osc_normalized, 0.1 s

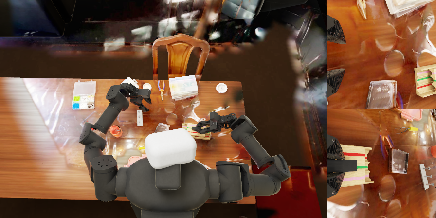R 336 -194 67, 1 71 -70, 99 -10 -10, 22. L 478 121 87, -12 -48 -87, -97 22 0, 44. Camera -5 8 1345, 35 1 -94, 2 -100 -1

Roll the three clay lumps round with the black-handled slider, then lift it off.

[-0.004, -0.002, -0.007, -0.003, -0.019, 0.001, 1.00, 0.000, 0.000, 0.000, 0.000, 0.000, 0.000, 0.03]
